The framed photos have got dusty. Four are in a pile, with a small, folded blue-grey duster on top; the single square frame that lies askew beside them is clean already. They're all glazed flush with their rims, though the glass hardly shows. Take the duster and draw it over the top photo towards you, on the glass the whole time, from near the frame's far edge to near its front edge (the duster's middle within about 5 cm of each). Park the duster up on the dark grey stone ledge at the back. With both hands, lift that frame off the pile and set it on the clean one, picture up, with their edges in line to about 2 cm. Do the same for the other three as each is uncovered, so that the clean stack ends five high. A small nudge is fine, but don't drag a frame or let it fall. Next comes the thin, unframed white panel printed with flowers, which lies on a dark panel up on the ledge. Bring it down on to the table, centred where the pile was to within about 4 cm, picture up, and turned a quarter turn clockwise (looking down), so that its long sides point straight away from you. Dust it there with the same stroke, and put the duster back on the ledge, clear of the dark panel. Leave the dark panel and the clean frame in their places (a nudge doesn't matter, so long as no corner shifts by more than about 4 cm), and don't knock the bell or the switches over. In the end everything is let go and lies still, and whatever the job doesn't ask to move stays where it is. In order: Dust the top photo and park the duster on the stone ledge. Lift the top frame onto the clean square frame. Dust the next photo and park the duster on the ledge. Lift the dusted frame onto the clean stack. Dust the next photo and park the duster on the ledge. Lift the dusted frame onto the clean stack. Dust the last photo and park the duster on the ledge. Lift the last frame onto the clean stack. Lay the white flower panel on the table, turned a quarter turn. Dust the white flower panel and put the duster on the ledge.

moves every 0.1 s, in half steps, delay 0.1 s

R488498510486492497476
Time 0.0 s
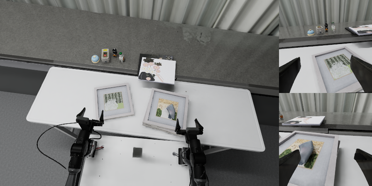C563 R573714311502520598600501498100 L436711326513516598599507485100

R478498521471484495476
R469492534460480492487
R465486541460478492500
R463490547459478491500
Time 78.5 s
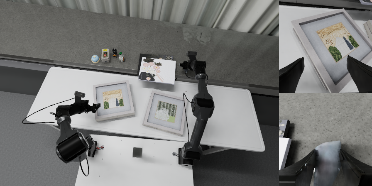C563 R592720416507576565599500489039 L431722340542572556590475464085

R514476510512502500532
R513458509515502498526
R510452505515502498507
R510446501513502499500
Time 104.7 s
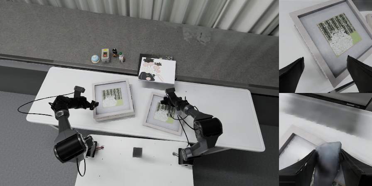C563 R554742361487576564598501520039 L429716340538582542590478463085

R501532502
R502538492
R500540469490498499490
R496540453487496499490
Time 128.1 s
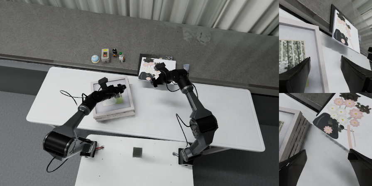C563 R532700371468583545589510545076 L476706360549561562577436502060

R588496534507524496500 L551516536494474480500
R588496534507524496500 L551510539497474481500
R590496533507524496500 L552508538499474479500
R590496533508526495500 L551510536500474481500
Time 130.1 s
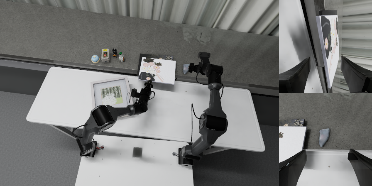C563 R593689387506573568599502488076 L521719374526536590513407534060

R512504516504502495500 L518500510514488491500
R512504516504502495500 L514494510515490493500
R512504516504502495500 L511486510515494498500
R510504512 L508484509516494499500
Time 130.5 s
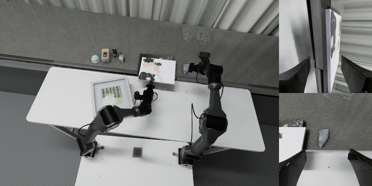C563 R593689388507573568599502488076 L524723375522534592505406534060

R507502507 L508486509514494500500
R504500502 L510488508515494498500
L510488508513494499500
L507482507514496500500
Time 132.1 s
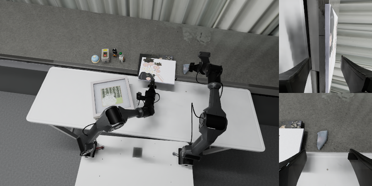C563 R594690389509572569599500487076 L526723376518526595500404527060

L502504529
L509506558
L513508570
L512506568497502502466
L513500558496502500466
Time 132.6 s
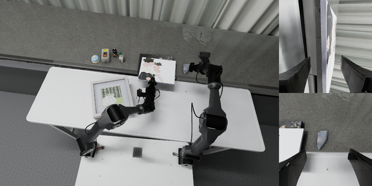C563 R594690389509572569599500487076 L527723384517525595500403526053

L513478539496504500479
L508462523
L504446514
L503426512
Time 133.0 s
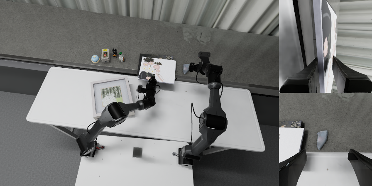C563 R594690389509572569599500487076 L528722390517528594503404528026

L503418512503500493500
L502420511505502492500
L504440507503502493474
L506458506503502493474
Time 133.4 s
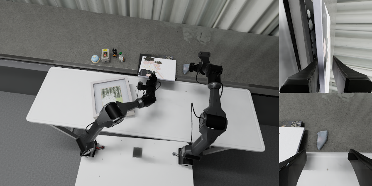C563 R594690389509572569599500487076 L527715391517528595504404528019

L508466505501502494488
L508478502501504497490
L508482502501504497490
L507482500501504497490
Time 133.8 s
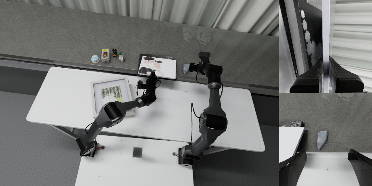C563 R594690389509572569599500487076 L527712392516527595501404527010

L505458492
L501434483
L500432481502504499491
L497430483504502495491
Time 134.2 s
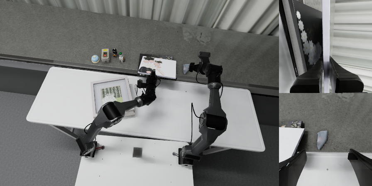C563 R594690389509572569599500487076 L527709391517528594504404528010

L498444489505500492491
L502460492505500492491
L504474495505500492491
L504476495505500492491
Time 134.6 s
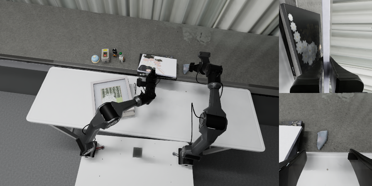C563 R594690389509572569599500487076 L526703390517528594504404528010

L504476495505500492491
L504476495505500492491
L502478496504500495491
L502480499
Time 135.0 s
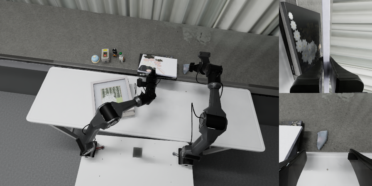C563 R594690389509572569599500487076 L527703389518528594502404528010

L500486500
L501492502
L501496502
hold
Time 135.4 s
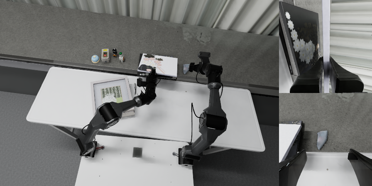C563 R594690389509572569599500487076 L527701389518527595502404527010

hold
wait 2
L515490493499516503491
L528482485499532506491
L543480471498548508491
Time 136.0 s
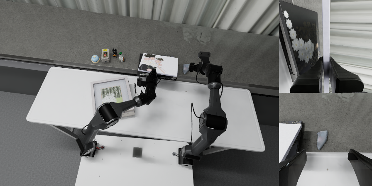C563 R594690389509572569599500487076 L528700389521526594502404526010

L545484467498552511491
L544492461496552512491
L542496457493552511490
L538500452490550511491
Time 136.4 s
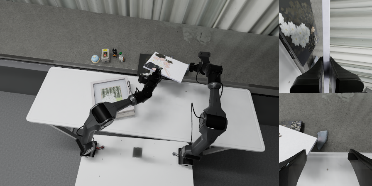C563 R594690389509572569599500487076 L535695383546527585513404524010

L536500449490550511491
L534502445489548509491
L532504442488548510491
L531508440485546510491
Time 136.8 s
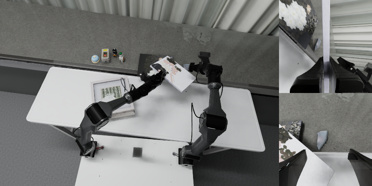C563 R594690389509572569599500487076 L542693375566533567527406519010

L530508439484544508491
L529506437484544508491
L529504437484542508491
L526504436481542507490
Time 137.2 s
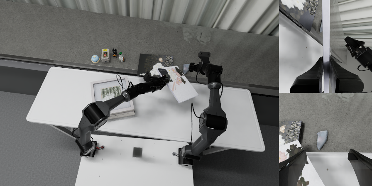C563 R594690389509572569599500487076 L547695364578543545542410513010

L526508436479540508491
L523518436475538509491
L523530436471538511491
L523540436468536513490
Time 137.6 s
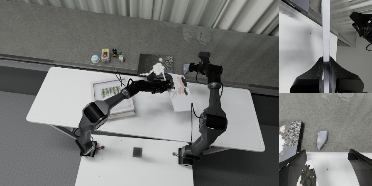C563 R594690389509572569599500487076 L549696354581554524555416502010

L522544434466536514491
L520548435467534511491
L520550435467532511490
L521544447468522506491
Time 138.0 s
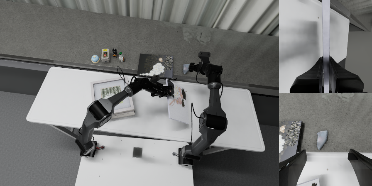C563 R594690389509572569599500487076 L549705346574567504567426494010

L521538454471514499491
L520534464472506494491
L520532468475502490491
L521536470472500489491
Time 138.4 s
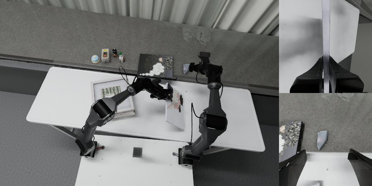C563 R594690389509572569599500487076 L548712344569572496572431489010

L522540472472498489490
L518542472472496489540
L513542473472494489540
L508544471472496489540
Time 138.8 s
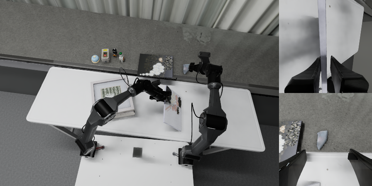C563 R594690389509572569599500487076 L548718344568573496573432489028

L500552469471498492531
L495560470471498492517
L492566472470496493506
L488572474471494492500
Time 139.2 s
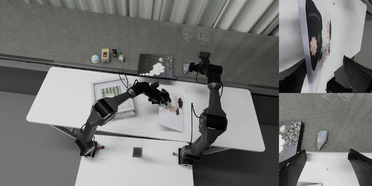C563 R594690389509572569599500487076 L546723343568573495572432488069

L487578475471494492500
L487578475470494493500
L488574474470494493500
L493566474470492493500
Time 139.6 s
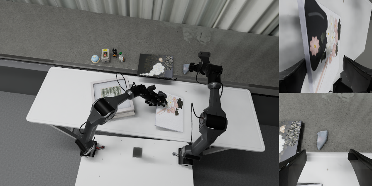C563 R594690389509572569599500487076 L541733343567574494573433488069

L495560473471492492500
L496558472471492492500
L496558472470492490500
L489550471469492491500
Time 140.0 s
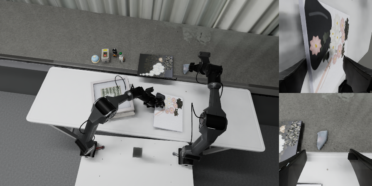C563 R594690389509572569599500487076 L539740343567574494573433487069

L479542471469492491500
L472532470469492491500
L469524470469492491500
L475498468469492491500
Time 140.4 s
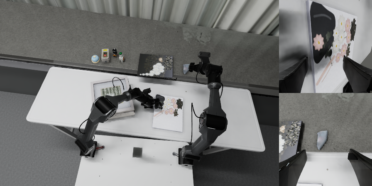C563 R594690389509572569599500487076 L535744344567574495573433488069

L482474468469494491500
L492448465471494488500
L496438460472496485500
L500442460472498485500
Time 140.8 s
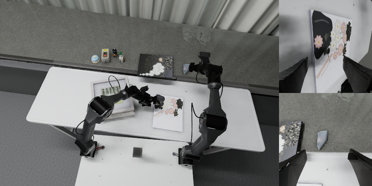C563 R594690389509572569599500487076 L531737346568573497572432487069

L492444460470498483500
L484444460470498483500
L479438463471498480500
L485460462470498483500
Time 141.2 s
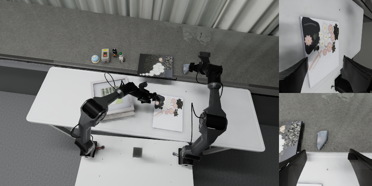C563 R594690389509572569599500487076 L528723346572569499568428484069

R496520524498500501500 L477476463468498487500
R496540545497500502500 L465488463466498488500
R491554560 L459490465465496489500
R488562567496498500500 L450488465466496488500
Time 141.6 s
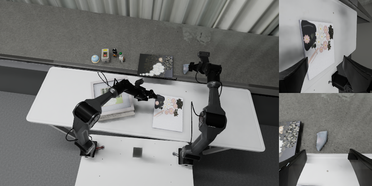C563 R595693392509573568599501486076 L522714346574567501566427483069

R482558568 L443486465466496488500
R482550566497498499500 L442488464465496486500
R485532547 L463498464465498486500
R489526538 L481502462467500485500
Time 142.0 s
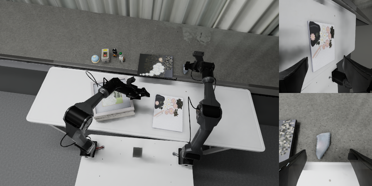C563 R594705402508575565599501487076 L510708346574567503567427486069

R490520530 L491506463467500485500
R492516529 L495508463467500485500
R493512526 L499510465467500485500
R492508521502498499500 L505512466466500484500
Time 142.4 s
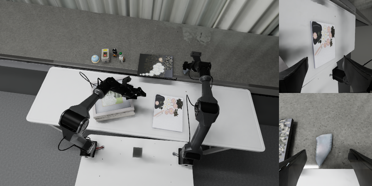C563 R594711407508576564599501486076 L505705345574567504567427485069

R491502520 L507514467466500484500
R492498517 L510516468466500484500
R491498515 L511516469466500484500
R491498513 L511514469466500484500
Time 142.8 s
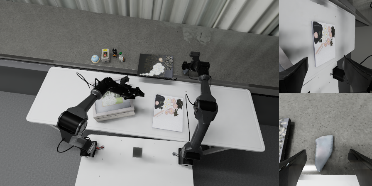C563 R594714409508576564599501486076 L503704344574567505567427485069

R491498513 L511514469466500484500
R492490510 L516516469466502484500
R491486508 L519520469463502483500
R492480505 L521520470463502483500
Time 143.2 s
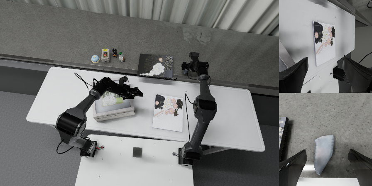C563 R594716411508577563599501486076 L501703344574567505567427485069

R492480505 L524520471465500482500
R492480505 L525520472466500484500
R490482504 L525520472466500484500
R492486503 L526514477468500483500
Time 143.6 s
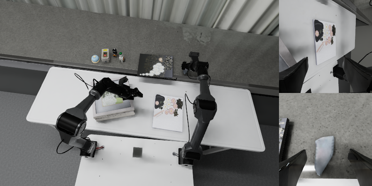C563 R593716411508576564599501487076 L501705343574567502567427487069

R496488500 L524502485475498483500
R500488500 L522488493485496484500
R500490500 L518482498491496486500
R502492499 L512484500495496489500
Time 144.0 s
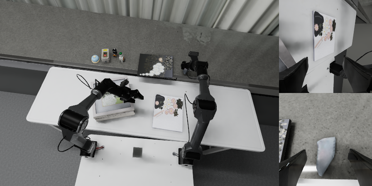C563 R593715411508576565599501487076 L503708340576565496564424494069

R502494499 L507488500496498493500
L504494500
hold
hold
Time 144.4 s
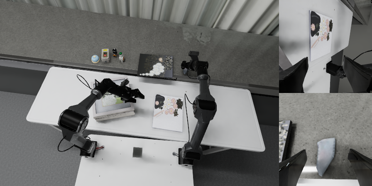C563 R593714412508575565599500487076 L504706340579562495562421496069

hold
R499526517
R500550533498502501500
R500564540
R499566532
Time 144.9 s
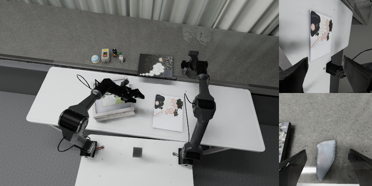C563 R593716414508575565599501487076 L504706340579562495562421496069

R499554522
R501532513
R501518509
R502510506502500499481
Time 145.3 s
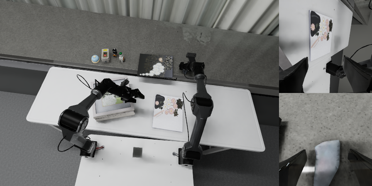C563 R593724417508576564599501486076 L504706340579562495562421496069

R500510504500500500481
R499510503500500500490
R501510502
R499508503
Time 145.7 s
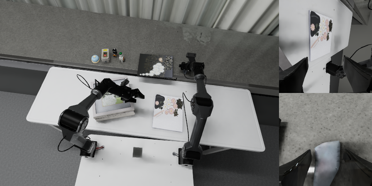C563 R593724418508576565599501486057 L504706340579562495561421496069

R499508503
R500508500500500500460
R500506500500500500460
R499506498500500500460
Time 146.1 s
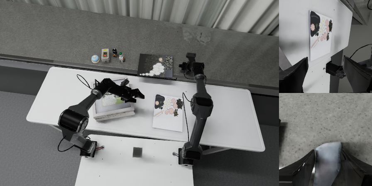C563 R593725418508575565599501486041 L504706340579562495561421497069

R499506498498500501462
R501504497497500499462
R501504497497500499462
R493482485
